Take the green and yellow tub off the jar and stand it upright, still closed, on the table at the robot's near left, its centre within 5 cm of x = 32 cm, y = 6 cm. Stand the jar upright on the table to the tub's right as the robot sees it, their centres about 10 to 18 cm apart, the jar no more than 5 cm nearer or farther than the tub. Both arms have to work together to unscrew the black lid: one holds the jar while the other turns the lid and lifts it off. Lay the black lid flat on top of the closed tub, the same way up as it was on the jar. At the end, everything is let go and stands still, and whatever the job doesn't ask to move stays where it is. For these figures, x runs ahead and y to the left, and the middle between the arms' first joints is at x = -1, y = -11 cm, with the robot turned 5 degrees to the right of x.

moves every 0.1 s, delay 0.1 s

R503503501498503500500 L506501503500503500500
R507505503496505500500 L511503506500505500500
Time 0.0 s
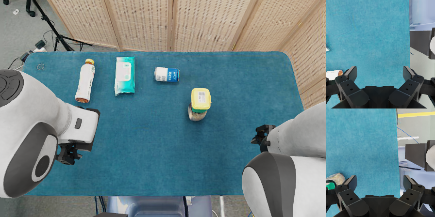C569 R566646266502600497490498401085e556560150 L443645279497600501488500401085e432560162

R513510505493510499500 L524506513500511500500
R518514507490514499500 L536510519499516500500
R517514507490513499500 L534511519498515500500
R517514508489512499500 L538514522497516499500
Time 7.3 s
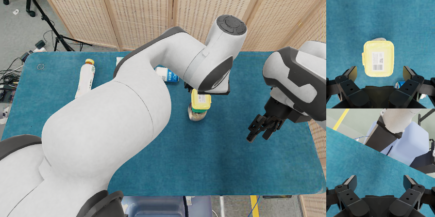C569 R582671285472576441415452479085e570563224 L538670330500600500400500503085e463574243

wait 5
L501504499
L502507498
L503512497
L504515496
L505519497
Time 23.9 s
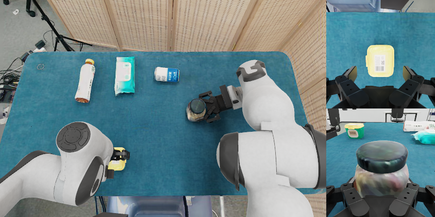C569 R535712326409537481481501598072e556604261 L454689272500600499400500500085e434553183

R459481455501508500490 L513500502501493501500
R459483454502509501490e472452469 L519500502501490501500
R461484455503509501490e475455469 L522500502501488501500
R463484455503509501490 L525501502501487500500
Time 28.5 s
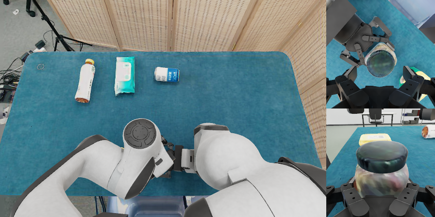C569 R486714275407536509510500600072e535576237 L489689274500600500423500436085e443553196

R502503497 L498505500
R502503497 L498509500
R502503497 L498517501
R502503497 L499522501
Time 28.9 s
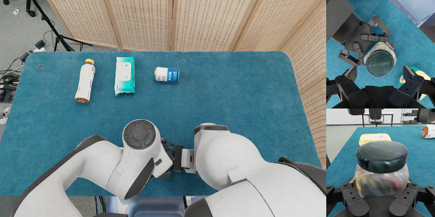C569 R486714275407536509510500600072e535576237 L488690274500600501423500436085e443553196

R502503497 L500523501
R502503497 L502522501
R502503497 L503519501
R502503497 L503515501
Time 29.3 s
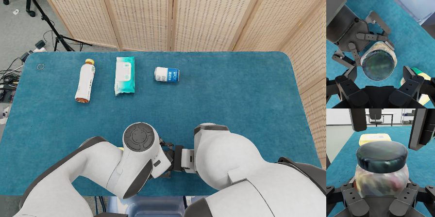C569 R486714275407536509510500600072e535576237 L487696275500600501423500437085e445553202

R502503497 L503513501
R502503497 L503509501
R502503497 L502508501
R502503497 L502509501
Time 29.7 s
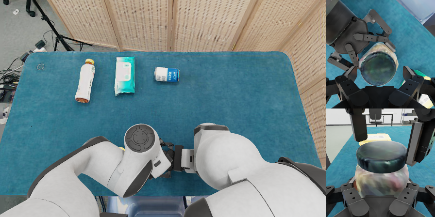C569 R486714275407536509510500600072e535576237 L487699274500600501423500437085e445554206

R502503497 L502509501
R502503497 L502508501
R502503497 L502506501
R502503497 L502504501
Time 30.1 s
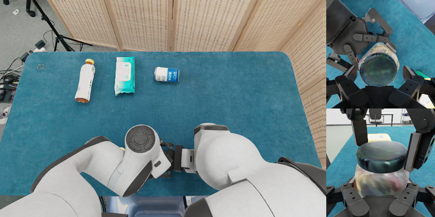C569 R486714275407536509510500600072e535576237 L487701274500600501423500437085e446554208

R502503497 L502502501
R502503497 L502501502
R502503497 L502501502
R502503497 L501501502
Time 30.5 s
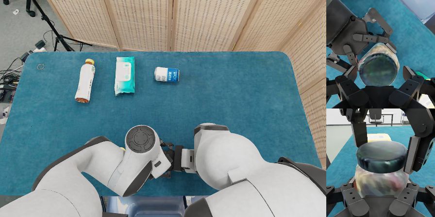C569 R486714275407536509510500600072e535576237 L487701274500600501423500436085e446554209

R502503497 L501501501
R502503497 L502501501
R502503497 L502500501
R502503497 L502500501
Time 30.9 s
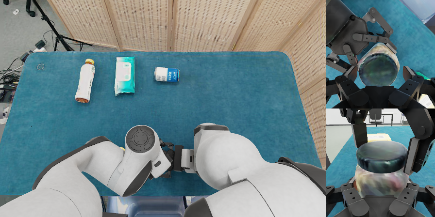C569 R486714275407536509510500600072e535576237 L487702274500600500423500436085e446554209

R502503497
R502503497
R502503497
R502503497
R502503497
R502503497 L499499500499500501460
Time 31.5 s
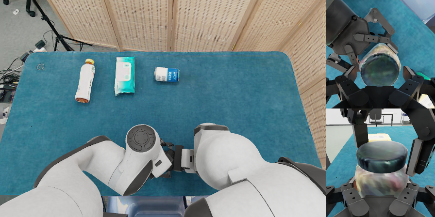C569 R486714275407536509510500600072e535576237 L488702275500600500423500436085e446554210

R502503497 L499499500499500501460
R502503497 L499500500499500501460
R502503497 L499500499499500501460
R502503496 L500500500500500500500
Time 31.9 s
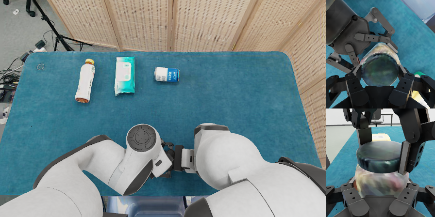C569 R486714275407536510510500599072e535576237 L488701275500600501423500436063e446554209

R502503496
R501503496
R501503496 L500500500500500500514
R501503496 L500497500500500500460
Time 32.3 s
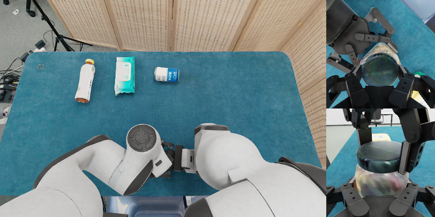C569 R486714275407536510510500599072e535576237 L488701275500600501423500436063e446554209

R501503496 L499494500500500500460
R501503496 L499494500500497500460
R501503496 L499495500499493499460
R501503496 L499495500500487499460
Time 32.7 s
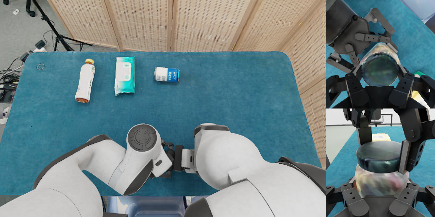C569 R486714275407536510510500599072e535576237 L488701275499600501423500436063e446554209

R501503496 L500495500500482499460
R501503496 L500495500500476499490
R501503497 L500495500500473499490
R501503497 L500495500500471499490
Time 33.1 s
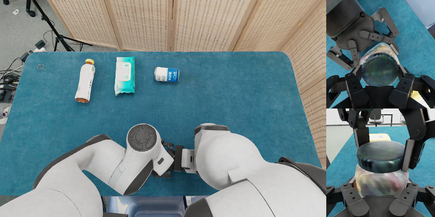C569 R486714275407536510510500599072e535576237 L488701275499600500435500424063e446554209

R501503497 L500495500500470499490
R501503497 L500495500500470499490
R501503497 L500495500500470499490
R501503497 L500495500500471499490
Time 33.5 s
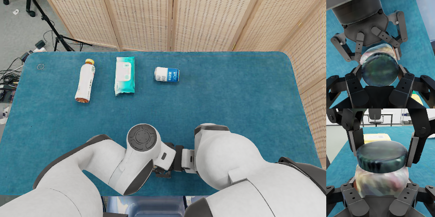C569 R486714275407536510510500599072e535576237 L488701275499600500460500408063e446554209

R501503497 L500495500500471499490
R501503497 L500495500500471499490
R501503497 L500495500500470499490
R501503497 L500495500500470499490
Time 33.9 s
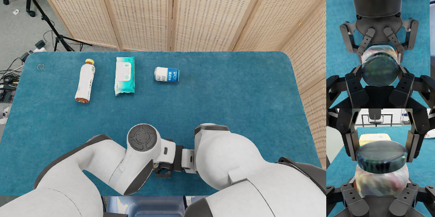C569 R486714275407536510510500599072e535576237 L488701275499600500488500401063e446554209

R501503497 L500495501500470499490
R501503497 L500495501500470499490
R501503497 L500494501500470499490
R501503497 L500494501500471499490
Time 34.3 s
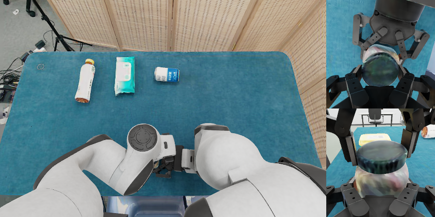C569 R486714275407536510510500599072e535576237 L488701275499600500518500402063e446554209

R501503497 L500494501500471499490
R501503497 L500492501500477499490
R501503497 L500489501500482499490
R501503497 L500483501500484499490
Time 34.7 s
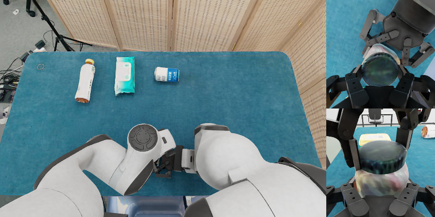C569 R486714275407536510510500599072e535576237 L488701275498600500543500410063e446554209

R501503497 L500478501500483498490
R501503497 L500476502501485499490
R501503497 L500475502502487499490
R501503497 L500478502502491499490
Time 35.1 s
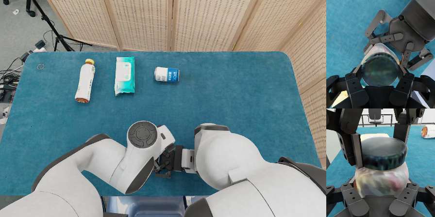C569 R486714275407536510510500599072e535576237 L488699275498600498556499417063e446554207

R501503496 L500481502502494498490
R501503496 L499485500502497499490
R501503497 L498489496
R501503497 L498491495
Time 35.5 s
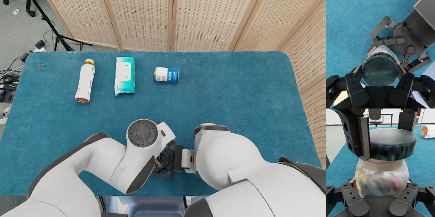C569 R486714275407536510510500599072e535576237 L489696276499600500559500419063e446554205

R501503497 L498492494
R501503497 L498492495
R501503497 L498494495
R501503497 L497496496
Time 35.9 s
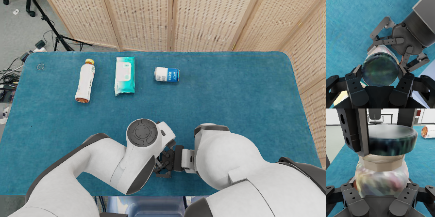C569 R486714275407536510510500599072e535576237 L489695276499600500561500421063e446553203

R501503497 L497500496
R501503497 L498502497
R501503497 L500502498
R501503497 L502502500
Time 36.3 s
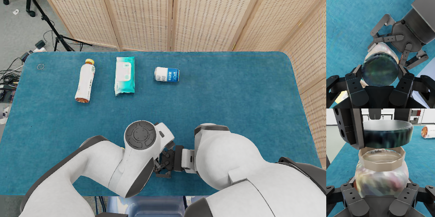C569 R486714275407536510510500599072e535576237 L488694275499600500561501421063e446553200

R501503497 L503501501
R501503497 L503501501
R501503497 L502501501
R501503497 L502501501
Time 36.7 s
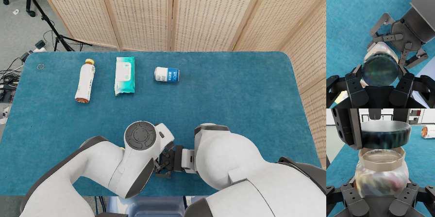C569 R486714275407536510510500599072e535576237 L488694275499600500560501420063e446553200

R501503497 L502501502
R501503497 L501501502
R501503497 L501501502
R501503497 L501501502
R501503497 L501501502
R501503497
R501503497
R501503497
R501503497 L501502500
R501503497 L498502500
R501503497 L494502500
R501503497 L485503500
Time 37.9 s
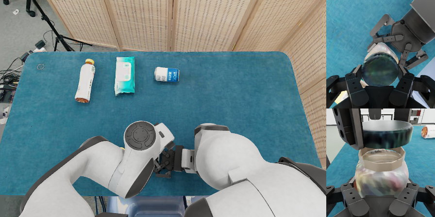C569 R486714275407536510510500599072e535576237 L488694275499600501560501420063e445553200

R501503497 L476504499
R501503497 L463505497
R501503497 L454505496
R501503497 L459502496
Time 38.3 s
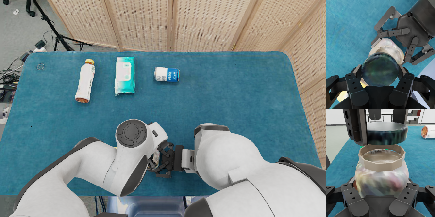C569 R486714275407536510510500599072e535576237 L482695275500600499560499420063e444553200

R501503497 L456499496
R501503497 L453497496
R501503497 L451497495
R501503497 L450499495
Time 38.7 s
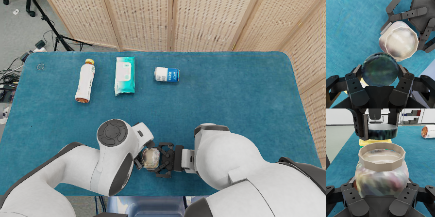C569 R486714275407536510510500599072e535576237 L471697275501600498560498420063e443553200

R501503497 L455500495
R501503497 L461500495
R501503497 L469499496
R501503497 L477502496
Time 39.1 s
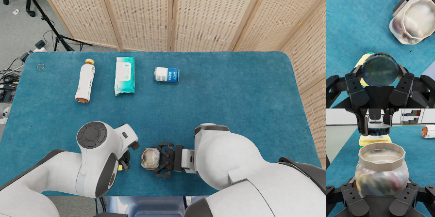C569 R486714275407536510510500599072e535576237 L460699275501600498560498420063e441553199

R501503497 L482503497
R501503497 L485505497
R501503497 L487507498
R501503497 L488508498
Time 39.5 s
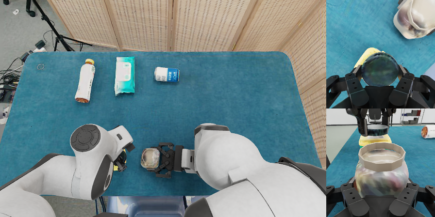C569 R486714275407536510510500599072e535576237 L456700274501600500561499421063e441553199

R501503497 L489507499
R501503497 L491509499
R501503497 L492510499
R501503497 L493510499
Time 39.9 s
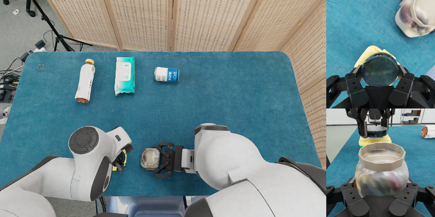C569 R486714275407536510510500599072e535576237 L455702274501600500561500421063e441553200

R501503497 L493508499
R501503497 L493506499
R501503497 L493504500
R501503497 L493503500
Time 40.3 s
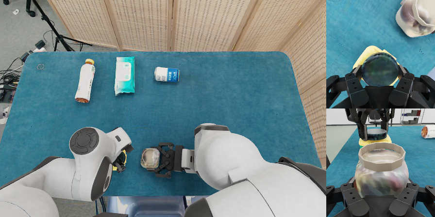C569 R486714275407536510510500599072e535576237 L455703274501600500561500421063e441553203

R501503497 L494502500
R501503497 L496502499
R501503497 L498503498
R501503497 L498503498
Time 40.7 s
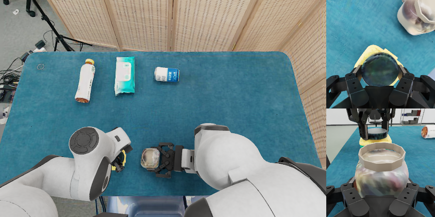C569 R486714275407536510510500599072e535576237 L454703274500600501560501420063e441553203

R501503497 L498502498
R501503497 L499501499
R501503497 L500499499
R501503497499499498514 L500499499499498500522
R501503497499499498513 L500499499499498500522
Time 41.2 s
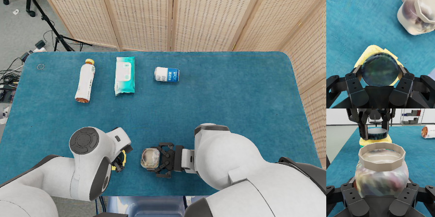C569 R486714275407536510510500599072e535576237 L454703274500600501559501420063e441553203

R501503497499499498513 L500499499499498500522
R501502497499499499506 L500499499499498500517
R498499501
R497497503
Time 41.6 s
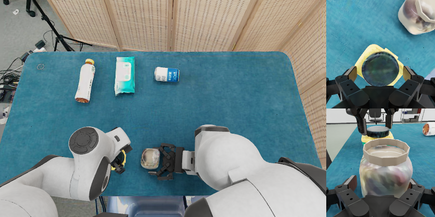C569 R487715273408537509510500599085e535576237 L453703274500600501560501420084e441553203

R497497503
R497497503
R497497503 L501498500
R498498503 L501498501
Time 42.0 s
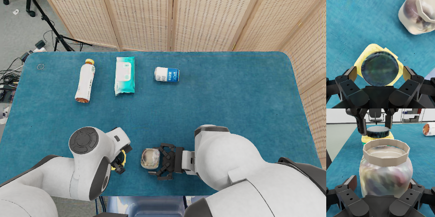C569 R487715273408537509510500599085e535576237 L453704274500600500561500421084e441553203

R499498502 L502498502
L502498502
R506498500 L501496502
R512498499 L501494501
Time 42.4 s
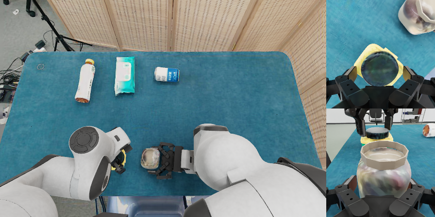C569 R486715274408537509510500600085e534576237 L454703274500600500561500421084e441553203

R523496498 L501489500
R532494498 L500484500
R539488496 L500475500
R542483495 L500468500
